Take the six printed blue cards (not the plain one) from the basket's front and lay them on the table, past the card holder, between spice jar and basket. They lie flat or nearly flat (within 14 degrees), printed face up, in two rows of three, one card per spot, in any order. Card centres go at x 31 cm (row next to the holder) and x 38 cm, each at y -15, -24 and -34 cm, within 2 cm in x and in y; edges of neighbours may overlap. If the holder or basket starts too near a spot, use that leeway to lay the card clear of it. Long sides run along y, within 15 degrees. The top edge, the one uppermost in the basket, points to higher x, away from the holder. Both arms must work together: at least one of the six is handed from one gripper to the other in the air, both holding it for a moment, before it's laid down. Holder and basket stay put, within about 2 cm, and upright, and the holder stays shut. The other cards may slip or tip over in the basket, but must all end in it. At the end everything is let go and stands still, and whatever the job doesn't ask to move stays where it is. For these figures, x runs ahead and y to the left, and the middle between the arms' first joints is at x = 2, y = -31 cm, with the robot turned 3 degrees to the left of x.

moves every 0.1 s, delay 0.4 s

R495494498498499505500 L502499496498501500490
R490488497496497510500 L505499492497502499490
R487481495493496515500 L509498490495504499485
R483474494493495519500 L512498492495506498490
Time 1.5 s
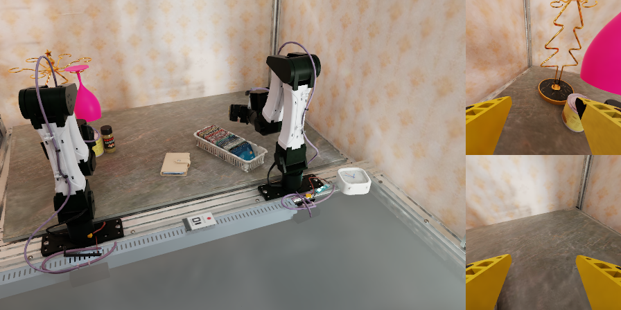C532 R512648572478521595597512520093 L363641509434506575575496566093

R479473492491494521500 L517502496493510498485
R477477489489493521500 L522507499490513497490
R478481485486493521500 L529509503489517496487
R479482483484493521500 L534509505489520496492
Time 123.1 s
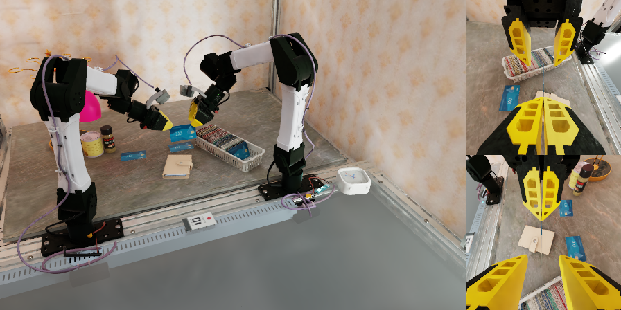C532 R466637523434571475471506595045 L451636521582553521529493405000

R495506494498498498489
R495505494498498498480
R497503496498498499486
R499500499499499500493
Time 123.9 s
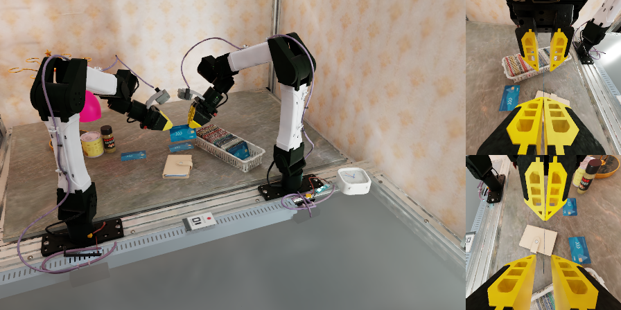C532 R465638521436572473469508595021 L451636521582553521529493405000

R500497502500500501487
R500497501500500501486
R501498501500500501494
hold
hold
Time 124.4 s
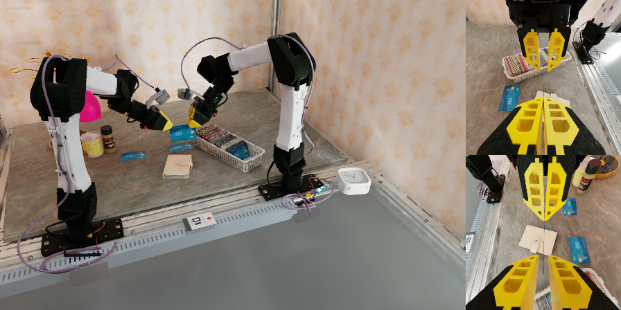C532 R465638522436572473469508595010 L451636521582553521529493405000

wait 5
L500500500500500500522
L500500500500500500522
L500500500500499500516
hold
hold
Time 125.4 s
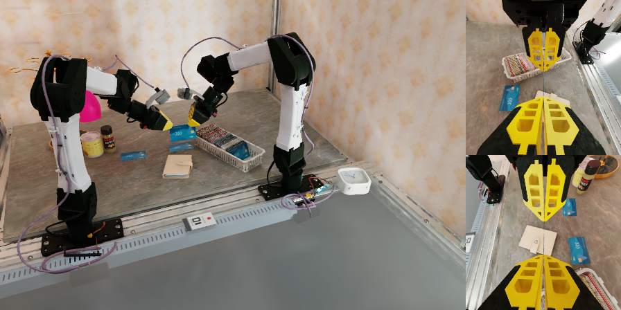C532 R465638522435571473469508595000 L451636521582553521529493405003

hold
R499498499 L495496499
L490491498
L486487496
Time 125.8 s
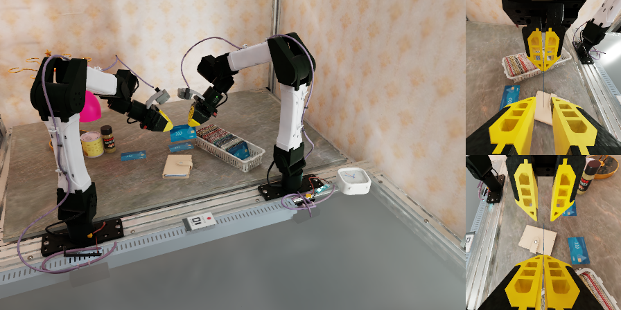C532 R465638522435571473469508595000 L451636521582552521529493405021

L485483494
L492480481498499497500
L498478468495496494500
R492498505498500500500 L508484456492493492500
R485497510496500499500 L514494450488491490500
R485499511496500499500 L514499465490493492500
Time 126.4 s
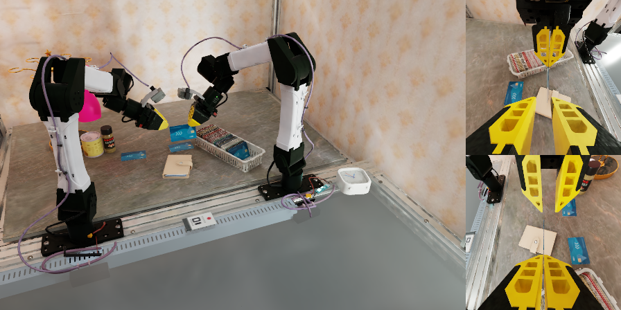C532 R465638522435571473469508595000 L446635522582553523532492406021

R477507505490500496500 L519504471490493492500
R471513497485499493500 L521506474491491493500
R472512496485500493500 L519507475492492494500
R468513490485499493500 L518503481495492495500
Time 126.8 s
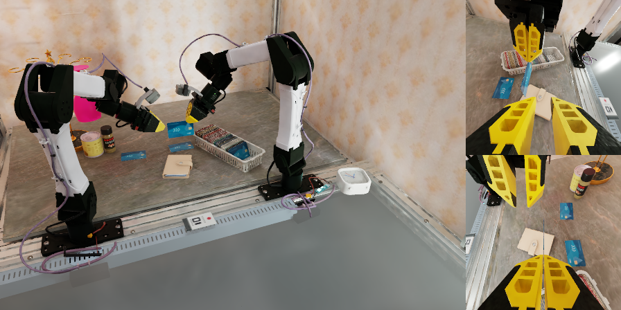C532 R462635524434570473468506595001 L446632510583550525537483409021

R466512486484500493500 L516503488497490496500
R465511487485500494500 L515507488497491497500
R463515485484500493500 L514506490497491497500
R463517484483500492500 L512503495499491497500
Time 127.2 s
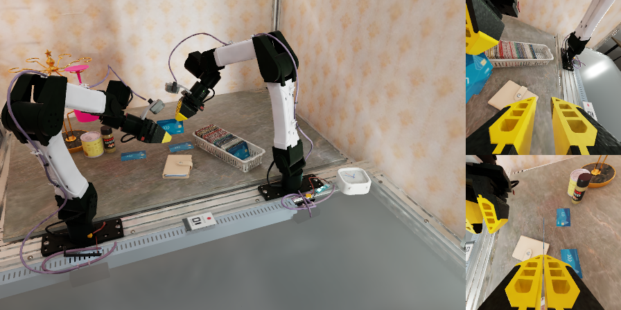C532 R453636527436569467468515593001 L452636499585547523540470413021

R466517486484500492500 L511502496500492498500
R465520484484500492500 L506501499501493499500
R466523483483500491500 L502501501501495500500
R468523484484500491500 L499501503501496500500
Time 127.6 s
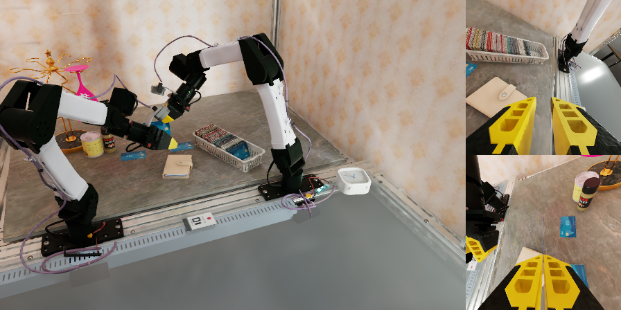C532 R441637525438566459466525591001 L457639494586546523542463417021

R470528483483499490500 L499501502502497501500
R474530483482499489500 L499501502502497501500
R479529484483500490500 L499501501502497501500
R486532485486500491500 L499501502502497501500
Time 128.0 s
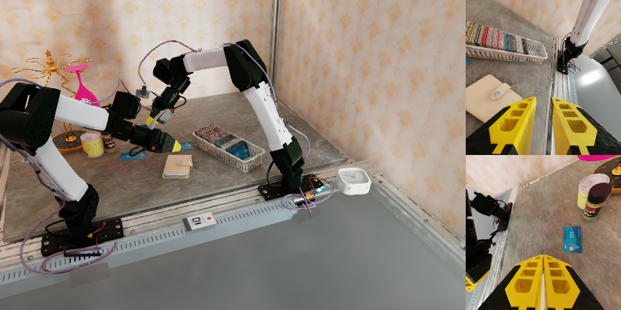C532 R429640523440563450466536587001 L459640492586546524544460420021

R492531486489500492500 L499501502502497501500
R492528488493500494500 L499501502502497501500
R493526490495500495500 L499501501502497501500
R493525491496500496500 L499501501503497501500
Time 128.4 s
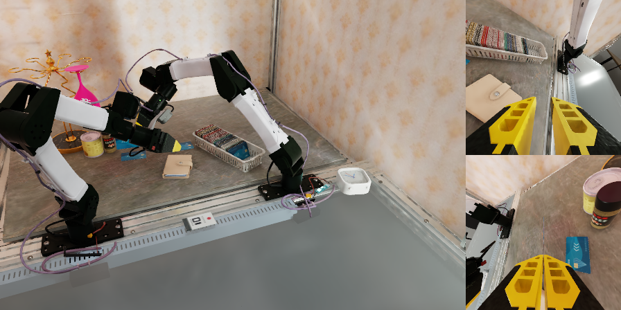C532 R419645521443559443466547582001 L459640492585546524544459420021

R494525493497500497500 L499501502503497501500
R495527494497500497500 L499501502503497501500
R495529494497500498500 L499501502503497501500
R496528494497499497500 L499501501503497501500
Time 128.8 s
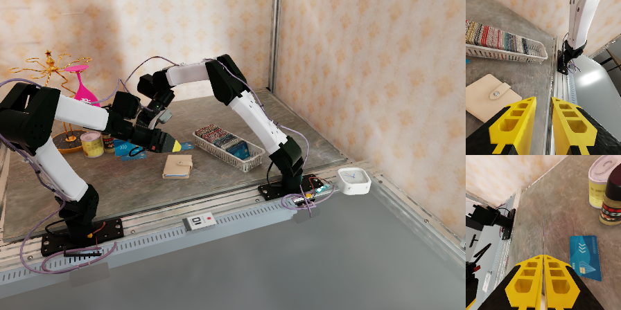C532 R418649519445558440469553579001 L459640492585546524544459420022

R499529495498500496500 L499501502503497501500
R500528496498500495500 L500500501502498501500
R500524496499500496500 L501498501503498500500
R500524495499500496500 L501498501503499500500
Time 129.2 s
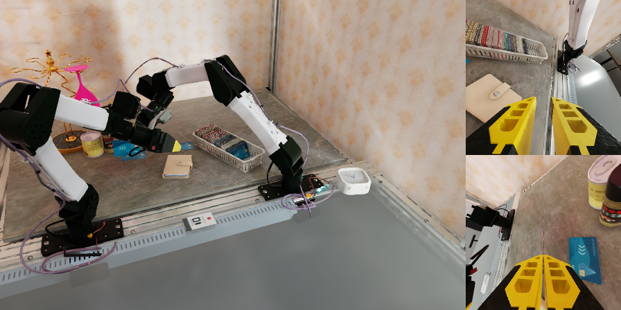C532 R417650519445557440468552579001 L459640492585546525545459420022

R500524495499500496500 L501498501503499500500
R500524495499500496500
R501524495498500496500
R501523495498500496500
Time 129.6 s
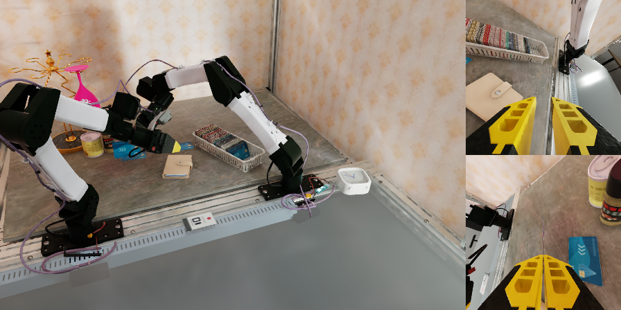C532 R417651519445557439469553579001 L459641492585546525546460421022

R500521496499500496500
R499518496499500497500
R500518496499500496500
R500518496499500496500
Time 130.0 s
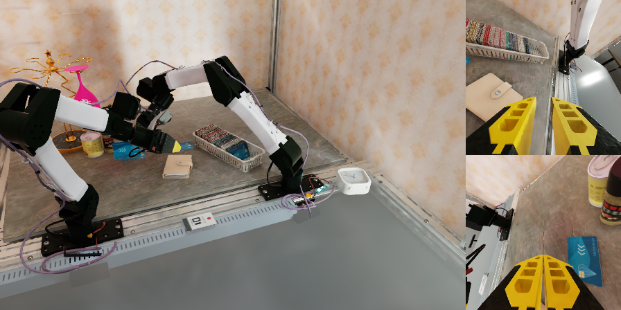C532 R417653519445557439469553579001 L459641492585546526546460421022

R500518496499500496500
R500518496499500496500
R500518496499500496500
R500518496499500496500
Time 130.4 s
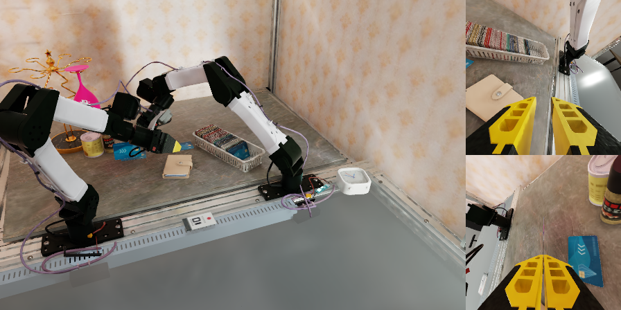C532 R417653519445557439469553579001 L459640492585546527546461420022

R500518496499500496500
R500516496499500496500
R501511498
R501505500
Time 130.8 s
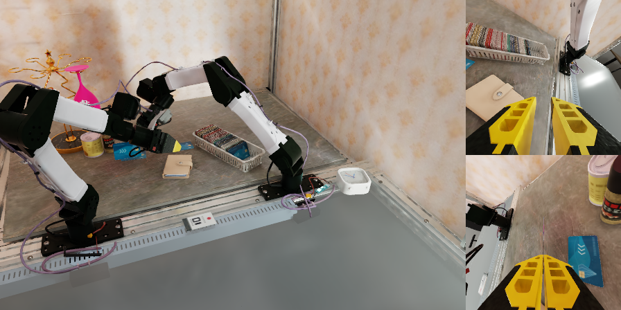C532 R417653519445557439469553579001 L459640492584546527547462420022

R501502501
R501502502
R501502502
R501502502
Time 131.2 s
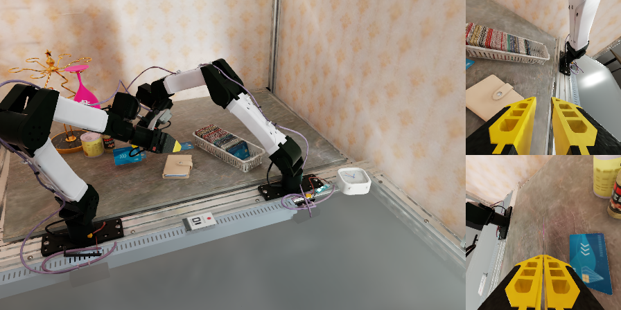C532 R417657518447558438470555578001 L459640492584546527547462420022

R501502502
R501502502
R501502501
hold
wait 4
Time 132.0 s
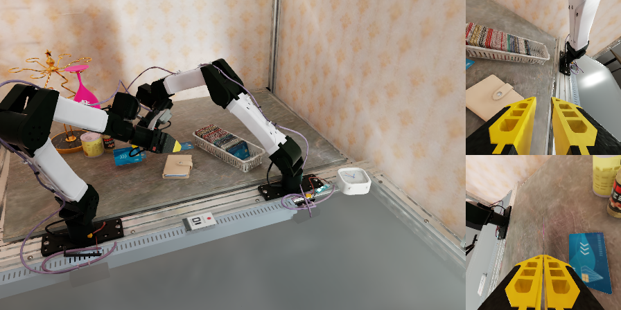C532 R417657518447558438470555578001 L459640492584546527547462420022

R500504500499500499500
R500508499
R500510499499500498500
R501511499
R501510499498500498500
R500507499
R500503499
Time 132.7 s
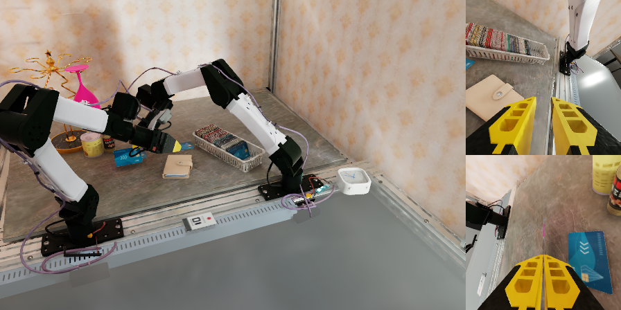C532 R417658518447559439471555578001 L459640492584546527547462420022

R499500499
R499498500500500500526
R499499499500500500526
R499499499500500500518
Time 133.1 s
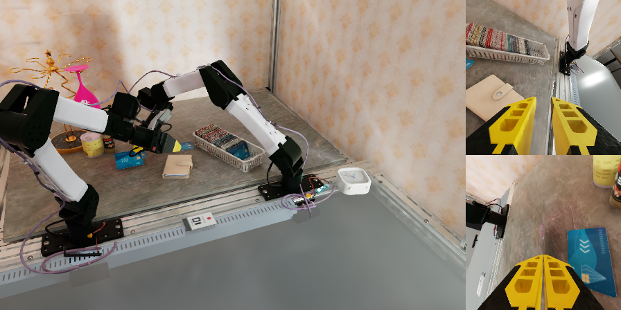C532 R418661518448559438472557578001 L459640492584546527547462420022

hold
hold
hold
R499499500500499500526
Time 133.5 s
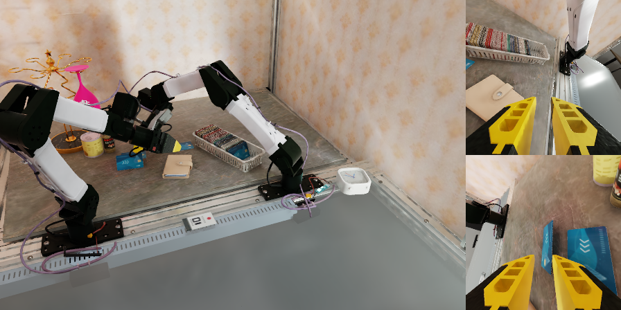C532 R418661518448559438472557577026 L459640492584546527547462420022

R499499500500499500526
R499498500500499501514
R499497500
R499496500
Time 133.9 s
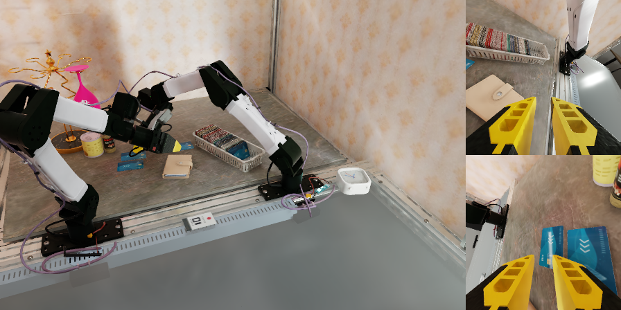C532 R418661518448559438472557577032 L459640492584546527547462420022

R499497500
R498492503
R498486507500500500500
R499474508501504501500
R504465508502508501500
R510460509504515501500
R511447514508521505500
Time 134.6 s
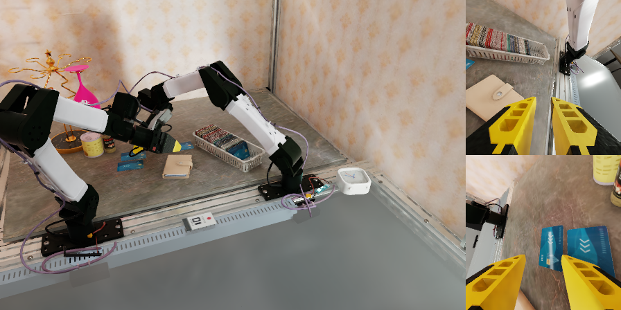C532 R417661518448559438472557577052 L459640492584546527547462420022

R512436519511524509505
R512435523512526511505
R518443525511528510500
R524452526509529508500
